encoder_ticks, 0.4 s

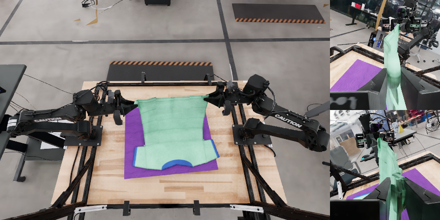R joints -37 41 31 5 -36 18, 90 -177 312, 3 100 -7, 93 -6 -36, 12. L joints 12 43 31 8 1 -21, 62 147 307, 19 -98 -8, -91 -20 35, 12. Camera -253 8 928, 42 0 -91, -1 -100 -1
1627,2511,2404,2099,1640,2254,12,2187,2536,2399,2133,2065,1809,12

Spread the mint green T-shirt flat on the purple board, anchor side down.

1585,2552,2374,2156,1616,2270,0,2244,2553,2366,2169,2104,1789,0
